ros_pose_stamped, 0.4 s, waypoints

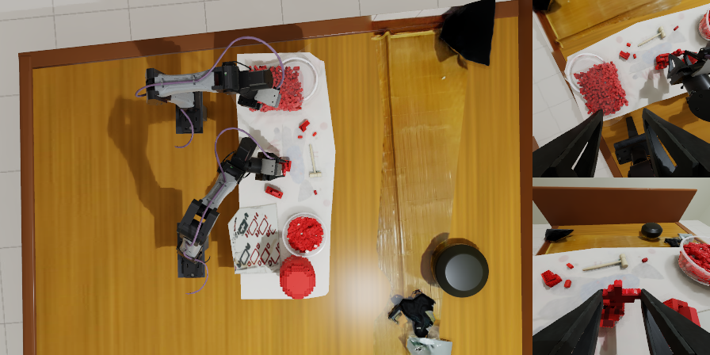R 340 30 86, 88 -12 -45, -12 -99 3, 46. L 277 262 262, 35 -13 -93, -30 -95 2, 50. Camera 351 1 1996, -4 0 -100, 100 -1 -4
right_pose: {position: {x: 0.3400, y: 0.0298, z: 0.0857}, orientation: {x: 0.851, y: -0.041, z: 0.521, w: 0.045}}
right_gripper: {position: 0.0464}
left_pose: {position: {x: 0.2769, y: 0.2622, z: 0.2622}, orientation: {x: 0.970, y: -0.148, z: 0.187, w: 0.040}}
left_gripper: {position: 0.0502}

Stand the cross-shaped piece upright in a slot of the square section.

right_pose: {position: {x: 0.3418, y: 0.0379, z: 0.0902}, orientation: {x: 0.833, y: -0.064, z: 0.548, w: 0.031}}
right_gripper: {position: 0.0008}
left_pose: {position: {x: 0.2769, y: 0.2621, z: 0.2623}, orientation: {x: 0.970, y: -0.148, z: 0.187, w: 0.040}}
left_gripper: {position: 0.0500}
